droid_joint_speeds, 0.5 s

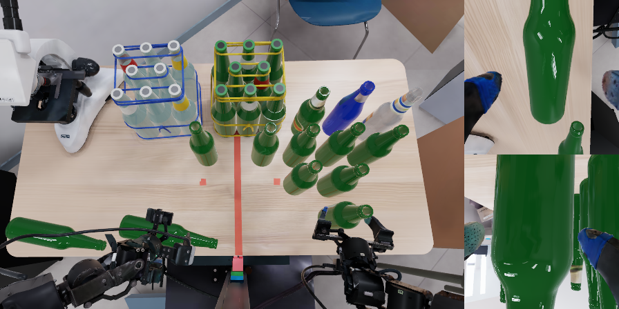R joints -4 76 -71 113 -82 41 -41, 191 -264 132, 74 -15 -66, 17 99 -3, 92. L joints -14 -71 69 122 -6 -29 49, 135 189 101, 15 -4 -99, -97 20 -15, 91. Camera 155 -4 873, 25 2 -97, -1 -100 -2

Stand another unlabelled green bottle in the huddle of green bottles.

[-0.16, 0.17, -0.03, 0.22, 0.10, 0.02, -0.25, 0.00, 0.00, 0.00, 0.00, 0.00, 0.00, 0.00, 0.00, 0.00]
